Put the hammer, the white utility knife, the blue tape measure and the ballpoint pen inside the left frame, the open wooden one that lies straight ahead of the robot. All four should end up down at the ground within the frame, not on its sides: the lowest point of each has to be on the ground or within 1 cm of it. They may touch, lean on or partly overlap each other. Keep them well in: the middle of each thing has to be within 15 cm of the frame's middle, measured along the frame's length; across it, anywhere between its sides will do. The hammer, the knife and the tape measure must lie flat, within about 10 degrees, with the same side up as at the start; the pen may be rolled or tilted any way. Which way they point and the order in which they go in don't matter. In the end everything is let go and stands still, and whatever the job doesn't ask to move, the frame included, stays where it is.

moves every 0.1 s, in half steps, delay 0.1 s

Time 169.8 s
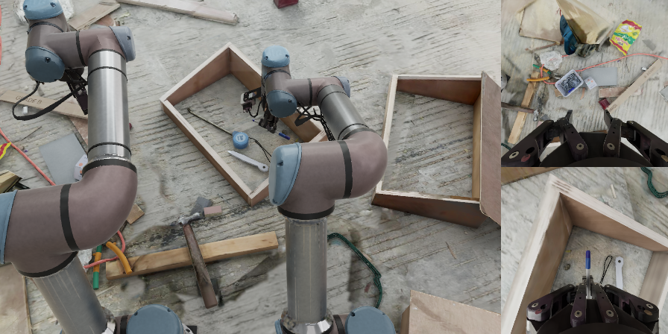C556 R518808491500600500445500417008 L388744466500600500450500586069

R500530496
R500514496
R500506498
hold
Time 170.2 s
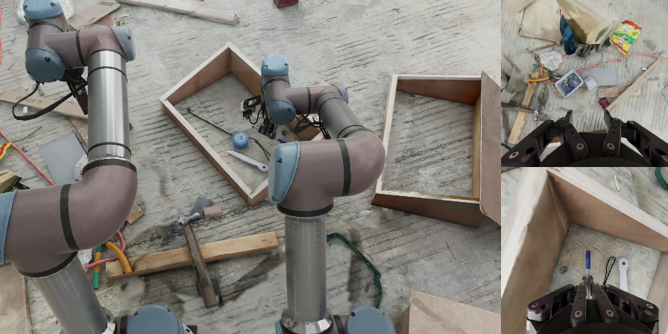C556 R518814491500600500445500417008 L388744466500600500450500586069

hold
R500510500
R500520500
R500532500
R500540500
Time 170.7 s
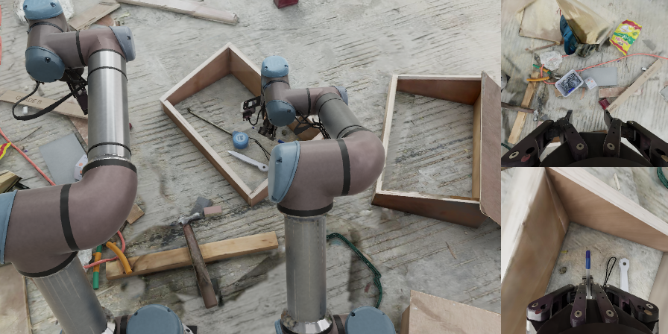C556 R518815491500600500445500417008 L388744466500600500450500586069

R500544500
R500544500
R500538500
R502530498
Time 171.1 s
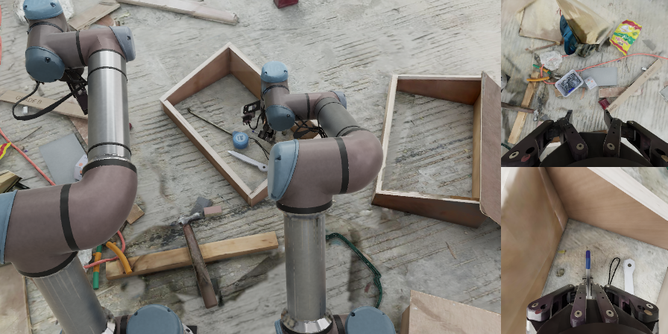C556 R517820491500600500445500417008 L388744466500600500450500586069

R502520498500500500514
R502512500500500500514
R502506500500500500514
R502502500500500500514
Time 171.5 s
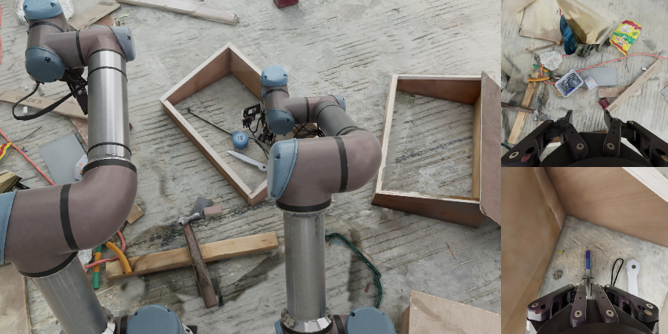C556 R518824491500600500445500417012 L388744466500600500450500586069

R502500500500500500506
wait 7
R500486500
R498474500
R498462502
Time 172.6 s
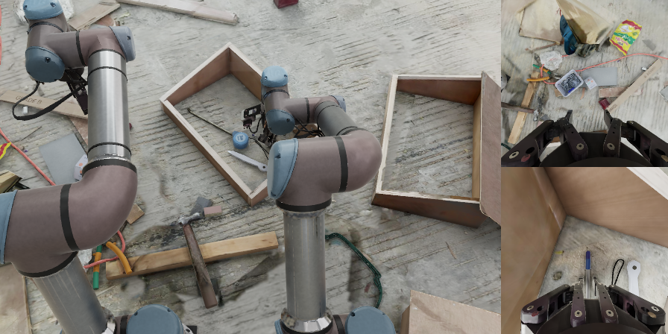C556 R518824490500600500445500417022 L388744466500600500450500586069

R498454502
R498450502
R498448502500500500536
R498448502500500500536
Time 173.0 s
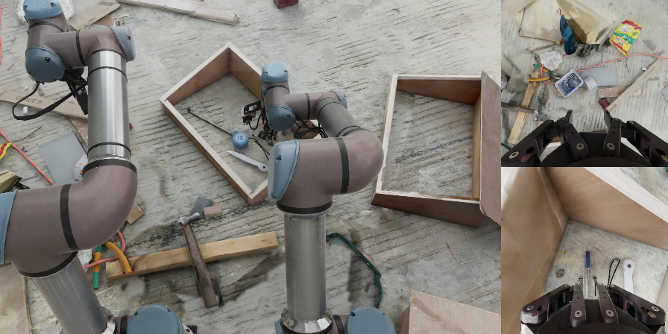C556 R518819490500600500445500417022 L388744466500600500450500586069

R498448502500500500536
R498448502500500500536
R498448502500500500522
R498448502502500500507
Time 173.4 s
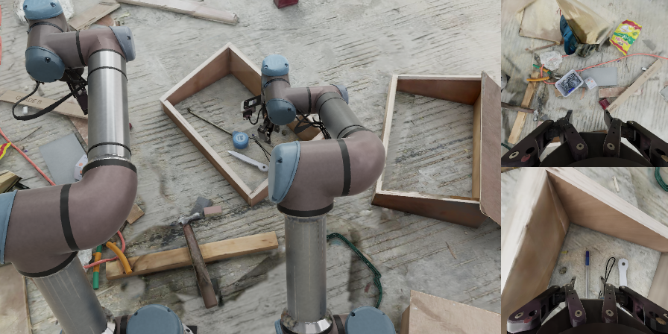C556 R518813490500600499445499417055 L388744466500600500450500586069

R498448500
R498454500
R498466500
R498476502
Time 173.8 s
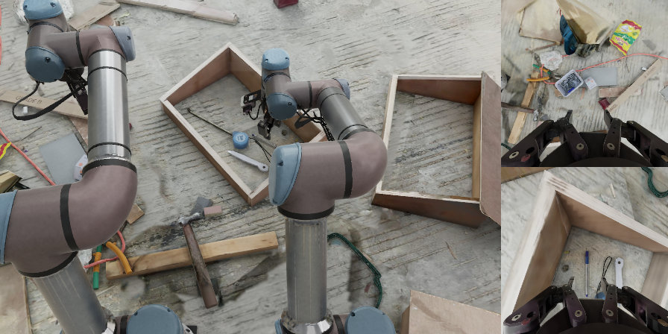C556 R518807490500600500445500417058 L388744466500600500450500586069

R498486502
R498492502
R498496502
R498496502
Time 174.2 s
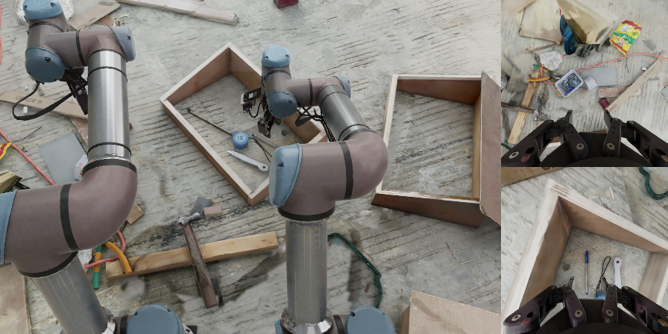C556 R518805491500600500445500417058 L388744466500600500450500586069

R498498500
R498498500
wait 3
R492500495500502500500
R474498481500506500500
R446498459500510500500
R414496431500516500500
R381494400500522500500
